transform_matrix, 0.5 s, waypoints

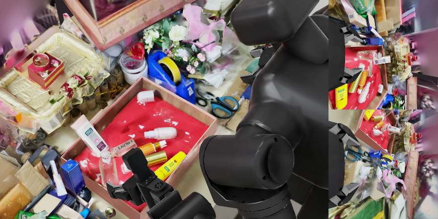R 267 -345 157, 80 18 -57, 25 -97 4, 107. L 342 187 133, 84 -17 -52, -20 -98 1, 82. Camera -119 631 1202, 37 -51 -78, -81 -58 0
right matrix: 0.544 0.249 0.801 0.267 0.176 -0.968 0.180 -0.345 0.820 0.043 -0.570 0.157; gripper: 0.107
left matrix: 0.507 -0.199 0.839 0.342 -0.097 -0.980 -0.174 0.187 0.857 0.007 -0.516 0.133; gripper: 0.082

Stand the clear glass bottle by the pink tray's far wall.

left matrix: 0.486 -0.206 0.849 0.360 -0.105 -0.979 -0.177 0.180 0.868 -0.003 -0.497 0.132
